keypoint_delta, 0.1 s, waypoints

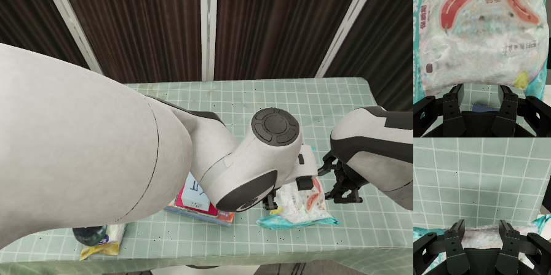R 298 641 220, -27 96 1, 4 2 -100, 50. L 148 648 207, 15 99 3, 5 2 -100, 50. Camera 756, 0 88 48, 100 0 0

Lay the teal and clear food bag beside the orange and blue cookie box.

R489538496497502489500498498 L512530506512497491513500500
